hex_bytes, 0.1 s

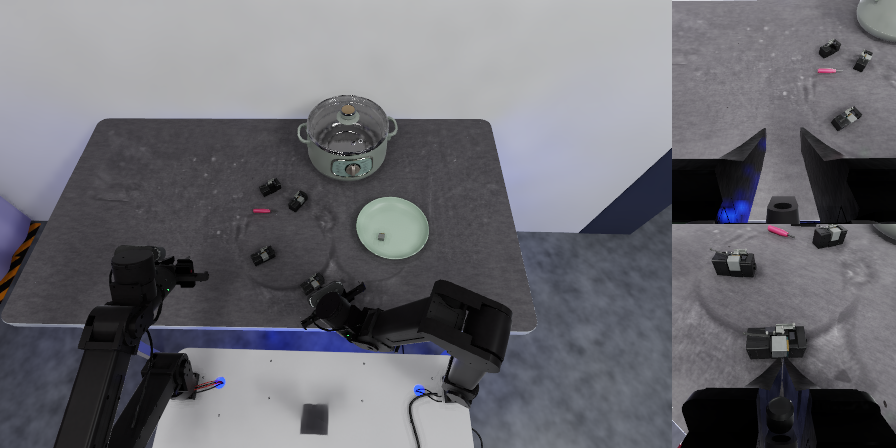R -41 896 343, -43 59 68, 84 -2 54, 1. L -342 738 352, 1 64 77, 100 0 -1, 32. Camera 926, 0 86 52, 100 1 0

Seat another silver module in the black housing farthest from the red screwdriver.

7E97F8822800800800FEA800800800800800800A26
